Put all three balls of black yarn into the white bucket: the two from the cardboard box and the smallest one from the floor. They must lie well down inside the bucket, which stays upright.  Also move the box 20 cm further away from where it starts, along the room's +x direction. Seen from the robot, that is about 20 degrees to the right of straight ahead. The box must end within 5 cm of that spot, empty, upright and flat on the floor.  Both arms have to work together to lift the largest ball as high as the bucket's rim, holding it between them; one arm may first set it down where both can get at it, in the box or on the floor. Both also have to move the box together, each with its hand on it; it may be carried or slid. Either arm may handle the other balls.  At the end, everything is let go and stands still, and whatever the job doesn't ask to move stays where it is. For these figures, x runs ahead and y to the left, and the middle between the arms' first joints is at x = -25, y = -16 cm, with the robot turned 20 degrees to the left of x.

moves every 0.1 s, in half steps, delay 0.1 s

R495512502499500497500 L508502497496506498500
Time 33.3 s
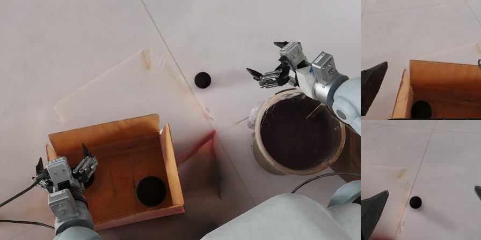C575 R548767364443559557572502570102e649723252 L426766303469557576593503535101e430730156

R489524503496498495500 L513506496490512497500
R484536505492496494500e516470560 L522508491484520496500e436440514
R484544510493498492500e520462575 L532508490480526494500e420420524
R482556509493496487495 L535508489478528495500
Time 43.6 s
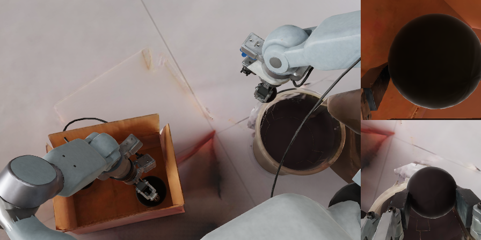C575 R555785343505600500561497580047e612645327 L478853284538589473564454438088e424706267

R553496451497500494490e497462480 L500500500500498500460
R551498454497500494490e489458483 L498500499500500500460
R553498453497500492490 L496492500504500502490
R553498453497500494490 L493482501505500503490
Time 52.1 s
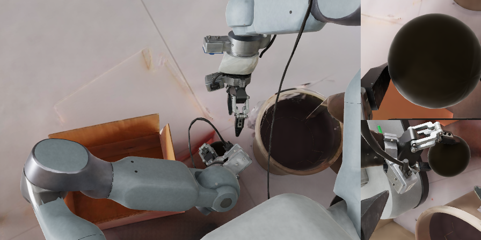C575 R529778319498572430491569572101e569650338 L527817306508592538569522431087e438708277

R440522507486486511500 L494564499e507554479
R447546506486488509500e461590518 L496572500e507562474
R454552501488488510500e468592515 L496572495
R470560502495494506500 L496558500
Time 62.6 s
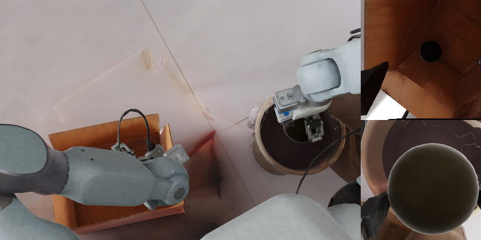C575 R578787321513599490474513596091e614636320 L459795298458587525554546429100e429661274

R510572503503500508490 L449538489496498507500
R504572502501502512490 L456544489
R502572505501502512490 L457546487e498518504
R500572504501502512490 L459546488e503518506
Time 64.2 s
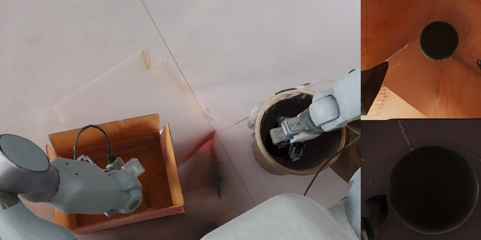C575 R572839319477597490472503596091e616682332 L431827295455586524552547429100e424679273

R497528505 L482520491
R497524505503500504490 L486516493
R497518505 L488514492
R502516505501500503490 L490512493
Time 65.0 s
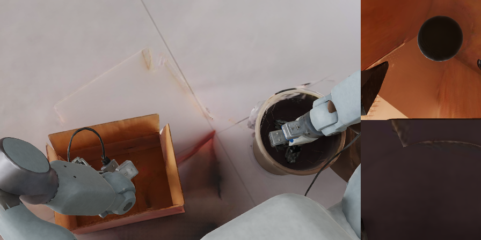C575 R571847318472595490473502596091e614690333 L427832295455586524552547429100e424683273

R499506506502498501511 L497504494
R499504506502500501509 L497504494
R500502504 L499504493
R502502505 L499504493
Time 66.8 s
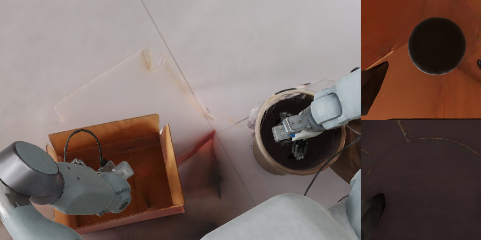C575 R575835320482598491472504596100e620678330 L423844296455586523552547428100e425693273

R506428501500500487500 L486544509
R502450501500500491500 L493530510
R502450501499500493500 L495522509
R515438501500500487500 L496520507
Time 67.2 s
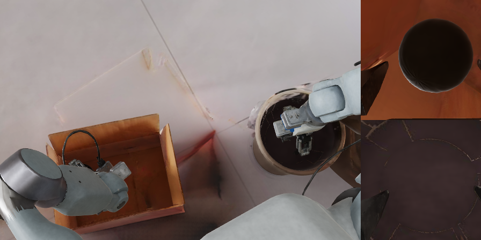C575 R576822321491599491473506596100e626670325 L420852297454586523552547429100e426700271

R504454505502498492500 L498514504
R500452500501498494500 L499508502
R511438497500500487500 L501504503e495508493
R500452500500500491500 Le493508492
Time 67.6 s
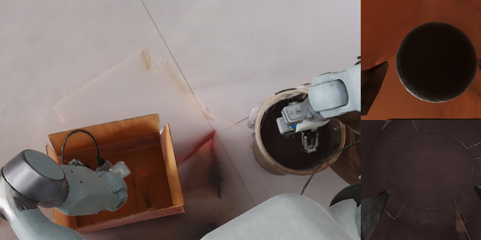C575 R579812321500600492473508596100e629662322 L419854297454586523552547429100e426702271

R498452499500498491500 L503500499500500500460
R507438499501498485500 L505500503500500500460
R499450502501498489500e464446508 L504500502500500500460
R494450499500500491500e452440514 L504500502500500500460
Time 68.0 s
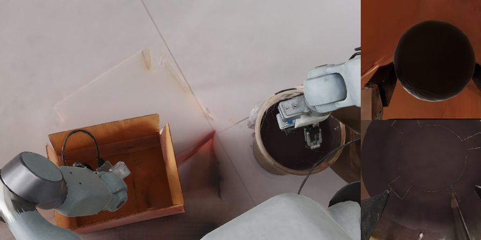C575 R579801321508599492474510596100e627654320 L419854297454586523552547428073e425702270

R498438499498498486500 L504500502500500500460
R495452502500498491500 L504500502500500500460
R475456501497500494500 L515482501502498496460
R460446495488502492500e417438518 L525466499505498494490
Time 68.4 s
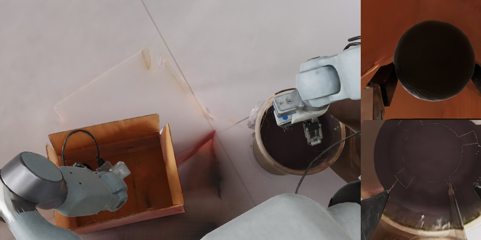C575 R578791321515598490475513596100e619644322 L419854297454586523552547429072e425701270

R446458504488498498500e403438522 L532448499508496493490
R452476509491498500500 L538440492507496490490
R461486502491502500500 L541444494506496489490
R456490502490502502500e436480514 L539444495507496490490
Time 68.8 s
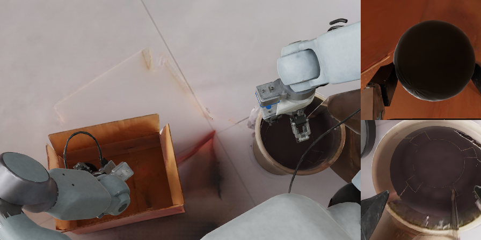C575 R568783320517597481476522594100e605636325 L425844296458587525556547432072e421694268

R452492502487502503500e425478515 L543440500507496490490
R459492506490500502500 L539444498506496489490
R456494502489502503500 L540442505507498490490
R451492499487502504500e444494512 L538438504507496490490
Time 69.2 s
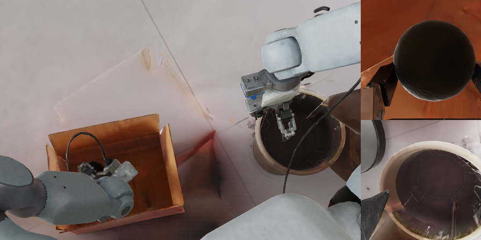C575 R559781320514595473477530593100e594633328 L432832296463589528561546436072e416685265

R453494503489502503500e439490509 L540444505507496490490
R459494506490502502500 L539442507509496491490
R453494500487502504500 L540440505507496490490e495454493
R453494503489502503500 L538442509507498490490e498454495
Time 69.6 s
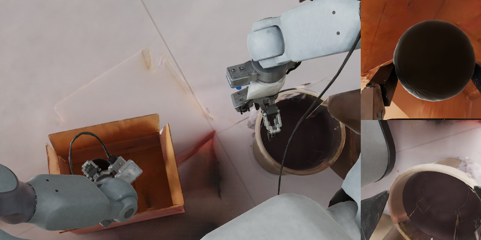C575 R549779319511592463478538590100e585633330 L440821296468589532566545440072e413677262

R453494503489502503500e460506508 L537442510508498493490
R450492501488502505500e457508509 L540440505507496490490
R455494504489502503500 L541444508507498490490
R454494501489502503500 L544446511506498492490
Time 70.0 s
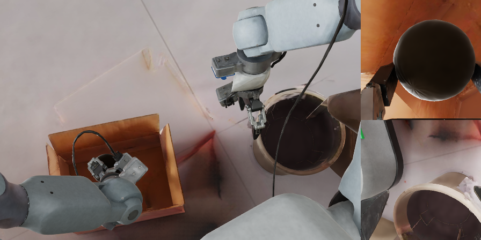C575 R539777319507589455478546586100e579635332 L447809297473589535570544444072e412669260

R448492500487502503500 L552446513507496490490
R446492499487502504500 L554444517509496491490
R461496502492502503500 L539460511505498494490
R462496500492502503500 L547470513505500494490
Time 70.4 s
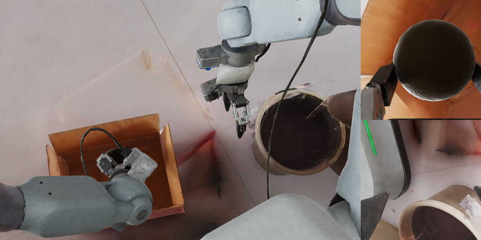C575 R529775319505585447478553582100e573639334 L456799299476589539574542448072e412665259

R454492498489502503500 L558470519505498494490
R448492500487502504500 L568466522506498492490
R447494502487502504500 L567470523506498492490
R447494502488502505500 L568474522505498494490
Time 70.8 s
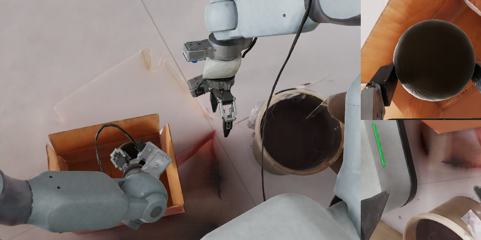C575 R520773318502580439478559578100e569643336 L467793303479589541577541451072e415665262

R448494500488502505500 L569474524505500494490
R446492499487504503500 L570474525505500494490e512530520
R446494499487504503500 L569474524505498494490e510538519
R450494501489502503500 L566478521504498493490
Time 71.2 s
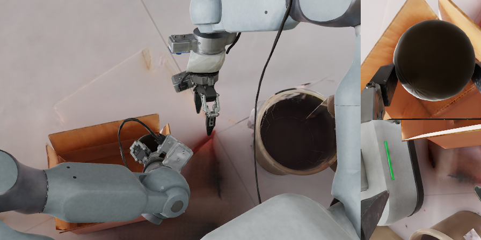C575 R510772318498573432478566572100e563649338 L480788307482588544579539453072e419668267

R468498501494500503500 L541484517503498495490
R477498501495500502500 L532486517505498496490
R478496500495502502500 L531486514
R478498500495502502500e497518505 L532486512e507522508
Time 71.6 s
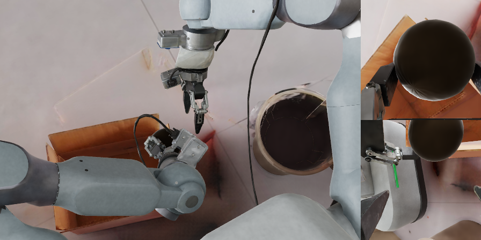C575 R503771318496570428478569568100e559653339 L489785310484588545581538455072e422671271

R483498498 L526488511504500497490e503524504
R488500498497502501500 L521494507
R489498499 L517494506
R490500497497500501500 L516492508501498498490
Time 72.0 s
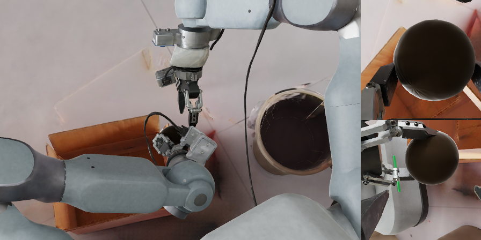C575 R500770318495568427478571567100e559655339 L494783311486587546581537455072e424674273

R490500497 L514492507
R489500499496500500500 L514492507504498497490
R489498499 L514494507
R494500499 L509496505
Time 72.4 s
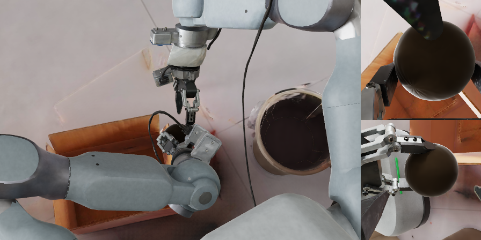C575 R498770318495566425478572566100e557657340 L496782312486587547582536457072e425674274

L503498504
hold
hold
R498508490
R498516483
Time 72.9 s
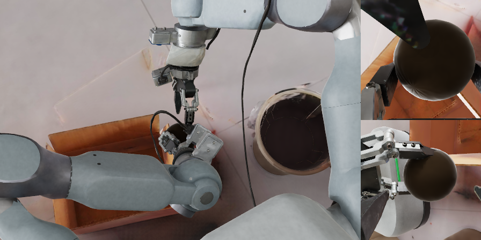C575 R498770318494566425478572566100e557657340 L497782312486587547582536457072e426675274

R498528470
R496536460
R498532461
R499524468e506520505
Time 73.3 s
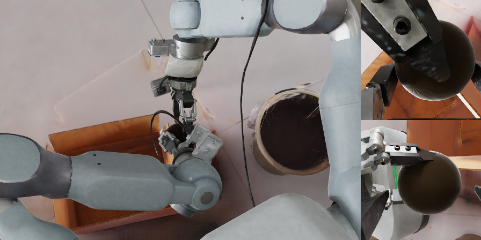C575 R497776313494566425478572566100e556660340 L497782313486587547582536457072e426675274

R498514481499500502460e509516505
R500506491499500502460
R501502498500500500460
R501500498500500500460
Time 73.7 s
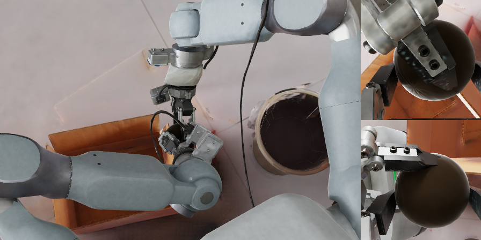C575 R497778309494566425477572565077e557662341 L497782312486587547583536457072e426675274

R501500498500500500460
R501500498500500500460
R501502498500500500460 L502498501500500500530
L502496501500500500530
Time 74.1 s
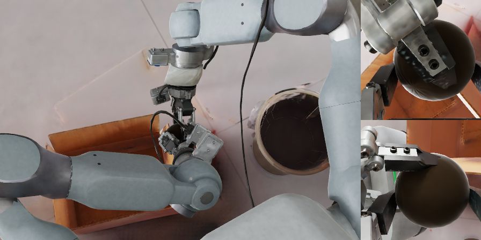C575 R497778309494566425477572566076e557662341 L497782312486587547583536457074e426675274

R524500519503498499490 L500484491500500500523
R547500540507496499490 L499474477498498499506
R555500551510498498490 L500468473
R559500533513496497490 L491478478499498497500
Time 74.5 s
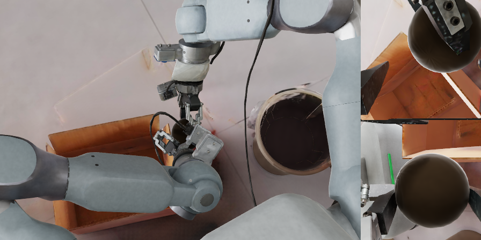C575 R503779314496569428477570568076e560660341 L497778311486587547583536458099e425673273

R568500517514494498490 L482488477497496496500
R571498507514494498490e556464495 L478494477496494498500
R572498504517494498490e560464493 L472498476497494496492
R572498499518494496490 L463500476496492495492
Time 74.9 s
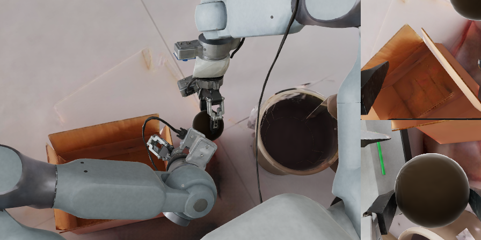C575 R517779319500577436475562574076e569653340 L493775307486588546585534461098e420670269

R572496497517492498490 L459504474496492495494e473474466
R571498498517492498490 L461508475496492495494e476474467
R572498499517492498490 L455510474495490497495
R571498498517492498490 L456512477496490495500
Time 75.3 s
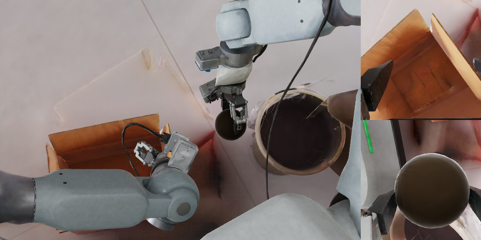C575 R531779319505585448471551581076e579645336 L485775304487589544589530466089e414667261

R571498498518494496490 L457512478496490495494
R572498499518494496490 L457512475496490495495
R571498498517494498490 L460510477496492495500
R571500498517494498490 L458512476496490495494
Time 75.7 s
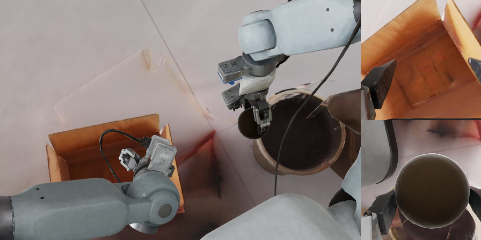C575 R546779320509592461468540586076e588637332 L476777301487590541592526472083e407666251

R572500499517492498490 L457512478496490495494
R571498498515492497490 L458512476496490495500
R571498498516494495490 L458510476496490495500
R572500499518494496490 L459512474496490495500
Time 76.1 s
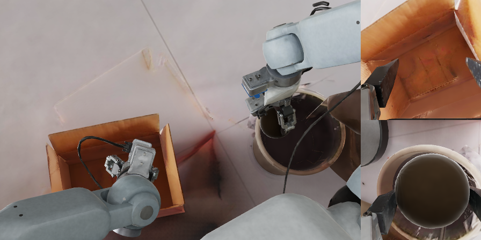C575 R560780321513596474464529589076e597632326 L467778297487591539595523479078e401666240

R571500498517494498490 L458512476496490495500e477510436
R565516496517494498490 L457512475495490493491e477510427
R562532498517494498490 L454514476495488493491
R562538494515496497490 L449514476496488495494
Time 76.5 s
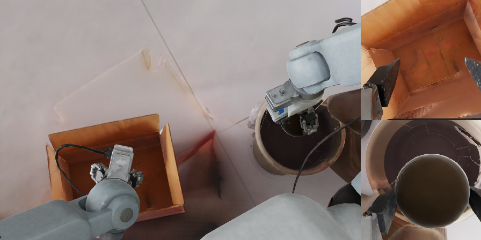C575 R574782322516598489459516590076e604630322 L458780294488593536597518486073e397667226

R541552494511498497490 L453512478496488495500
R521568490504498497490 L456512477496488495500
R509572496504498497490 L456510480497490494500
R508572502 L457512478497490494495
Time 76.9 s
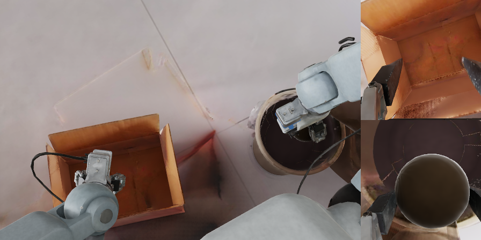C575 R581794322518598497457510590076e605638326 L448782290489594533599514494070e395668213

R505572498503500499490e469564543 L455512479496490495495
R508572502504500497490e463562542 L459512479496490495500e501494458
R510570503504500497490 L458510481496488495494e503492459
R511572506505500498490 L456510480496488495494
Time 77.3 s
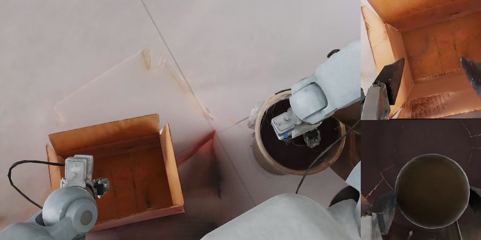C575 R582808322519598500457508590076e600651335 L439783287490595531599511501065e394668202

R511570506e465564529 L456512480497490494500
R513570505504500497490e455562526 L459512479497490494494
R514570512506498497490 L457512478496488495495e507494465
R516570508 L458510481496490495500e506492471
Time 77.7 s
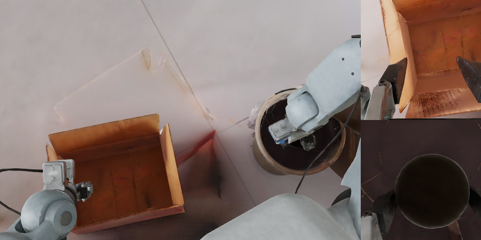C575 R584823323520598503457505590076e594665340 L431785283491596528599507508058e395669192

R515570510504500497490 L460510482497490494495
R513570514506500497490e458566512 L464510483498490495500
R513564509e454560510 L468510483497492496500
R510544507503498499490 L482508486496496498500e504484497
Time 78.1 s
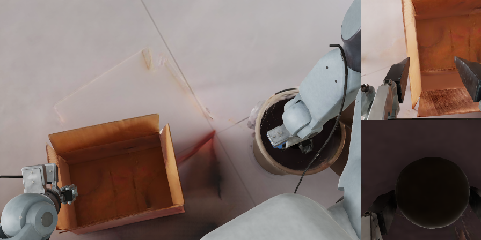C575 R586837324521597506458504590076e589678343 L423786280493596526599504515053e396669186

R512534508504500500490 L483506489497496496500e503480504
R505534507 L482506486497496496500
R504532505503500499490e467530503 L480508487496494498500
R503526506e461524502 L488508489
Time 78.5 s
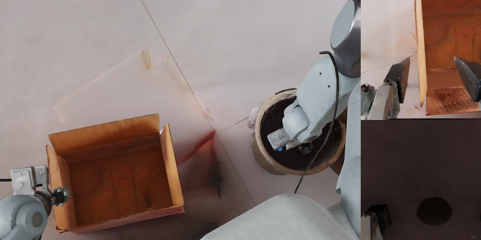C575 R588844325522597508458502591076e586685343 L418787279493597525598502518053e397667185

R504520505 L491506491497498496500
R505516503 L494506490e502476510
R504516505503498499490 L493504492498496499500e501466516
R501516503 L492504489
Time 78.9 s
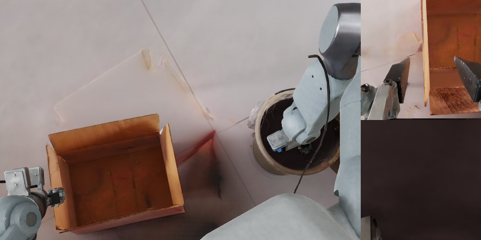C575 R589848326522597509457501590076e581689343 L416788278494597525598501519053e397666185

R504514502e478516500 L494506490
R503508504e475508501 L497504492499498497500e502476514
R502506505501500498514 L501504494e501466523
R504504502501500498514 L499504493
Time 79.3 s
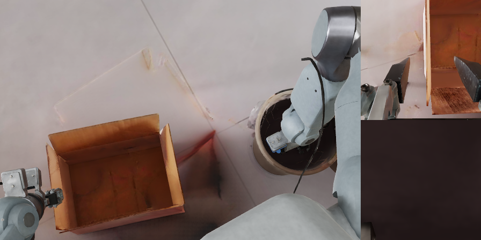C575 R589850326522597510457500590076e578691343 L415788278494597525598501521053e398662187

R502502501500500500512 L502504492
L504504493e500490509
L505504496e500490509
L503504495
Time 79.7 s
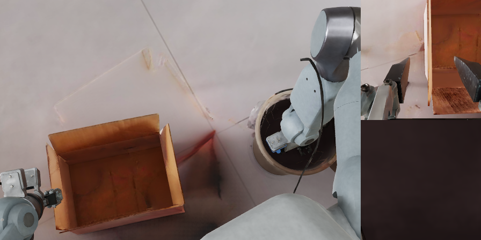C575 R589850326522597510457501590089e578691343 L415788278494597524598501521053e398659189

L503502495
L505502496
L505504496
L505504494
L505504494
L505502496
L505502496
L505502496
L505502496
L505504496
L503504495
L503502495
L504502497
hold
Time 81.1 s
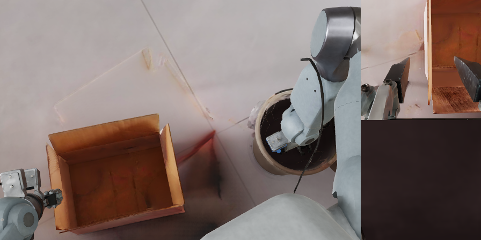C575 R589851326522597510457500590089e578690343 L415788277494597524598501521053e398659189

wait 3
R495480497
R491458495497500501500
R485424490495500502500
R482402486492500503500
R477392484492500503500
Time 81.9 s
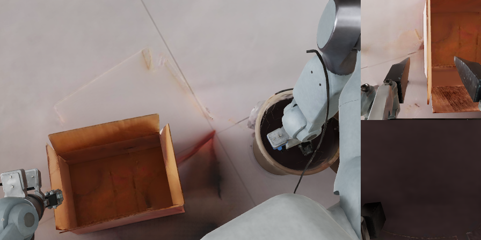C575 R588840325522597508457503590089e580680343 L415788277494597524598501521053e398659189

R477392484492500503500
R480392483493504505500e540388475
R481390485493510505500e556388466
R486392488495518506500
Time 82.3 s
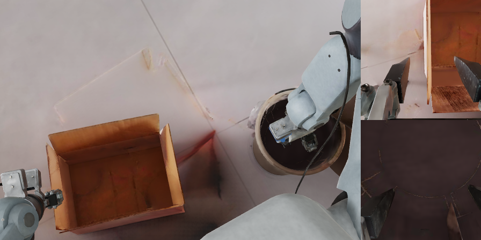C575 R584817323520598501459507591089e585657340 L415788277494597524598501521053e398659189

R484394496497522510500
R488396494496530512500
R484398496495536513500e591410416
R471420494498538512495e585442427
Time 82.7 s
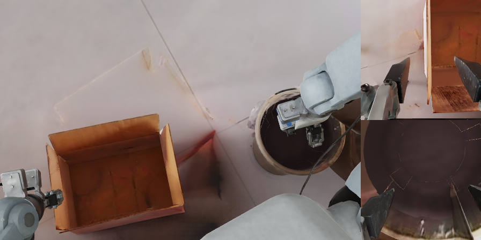C575 R581796321513599494477509597089e597637329 L415788277494597524598501521053e398659189

R457442491501538512495
R445468480501536512492
R435486478502534510495
R430496475502532510500
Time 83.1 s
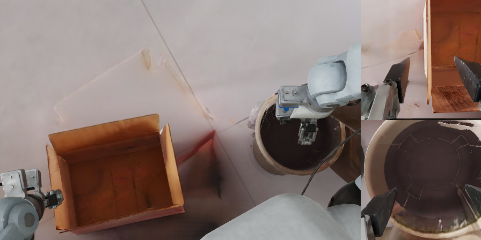C575 R572786319502600492505508600082e610630319 L415788277494597524598501521053e398659189

R428498474503532508500e497518514
R430500470501532507500e483514520
R432500471503530508500
R433502472502532510492
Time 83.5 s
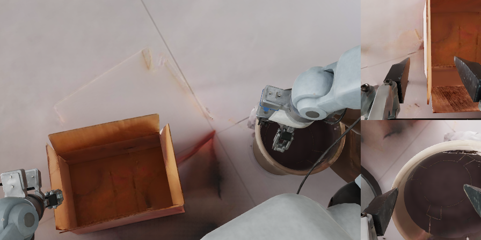C575 R558785315495600495530507595081e611635322 L415788277494597524598501521053e398659189

R431500469500532509492
R432500471500532509491e475528530
R430500470502530510495e470532532
R434502470503530508493
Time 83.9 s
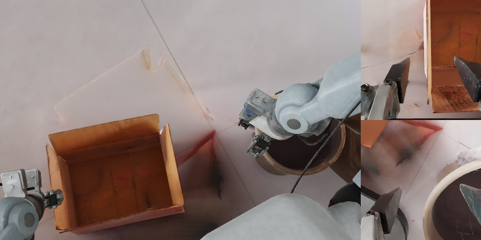C575 R544785311487599498554509584072e609642327 L415788277494597524598501521053e398659189

R432502467500532509495
R431502469500532509493
R432500470501530507500
R433500468501530507494
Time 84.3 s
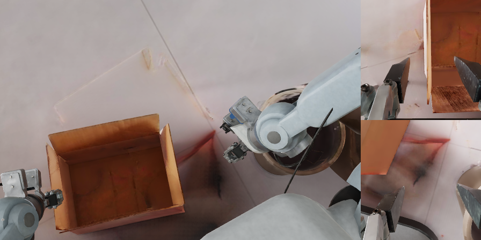C575 R530786307481598504573511567064e601650334 L415788277494597524598501521053e398659189

R431500469502530510500e450568535
R432502467500530509494e452580532
R431502464500532509495
R434500470501530507493
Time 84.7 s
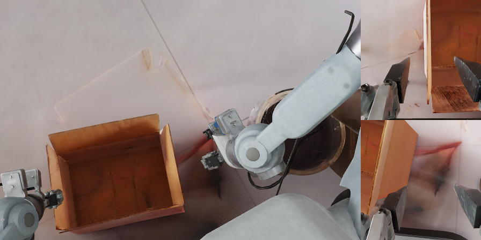C575 R517786302477597512587515547058e590663341 L415788277494597524598501521053e398659189

R444502473499524506495e460582516
R454500481501518507500e482586509
R464502482497516505500
R470500484498512504500
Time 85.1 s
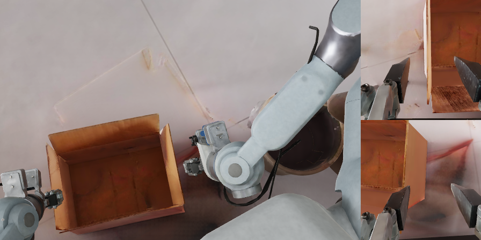C575 R507786298475595517593519532052e581678344 L415788277494597524598501521053e398659189

R476500490501512503500e487554500
R480502490501508503500e499562497
R484502487497508501500
R486500493499508502500
